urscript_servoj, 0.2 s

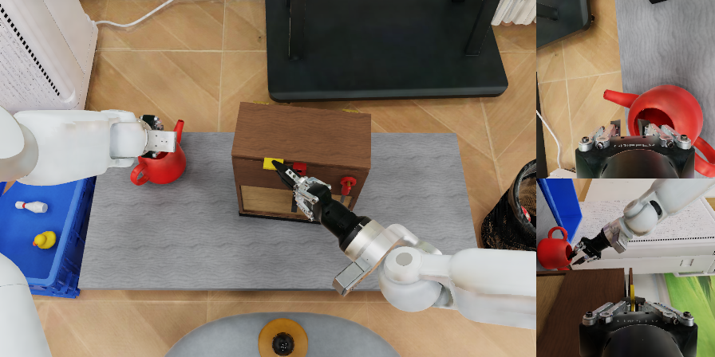R joints 1 36 -83 117 -19 -25 32, 466 13 476, 70 71 -4, 6 0 100, 6. L joints -34 -64 127 -73 -53 9 3, 660 277 252, 52 -5 -85, -85 8 -53, 27. Camera 84 27 1233, 43 0 -90, 0 -100 0
servoj([0.0090, 0.6293, -1.4530, 2.0417, -0.3334, -0.4411, 0.5523]) # right
rq_move(239) # right
servoj([-0.5973, -1.1147, 2.2154, -1.2780, -0.9239, 0.1644, 0.0548]) # left
rq_move(188) # left

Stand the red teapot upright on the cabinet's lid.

servoj([-0.0105, 0.6440, -1.4640, 2.0120, -0.3650, -0.4549, 0.5854]) # right
rq_move(242) # right
rq_move(195) # left
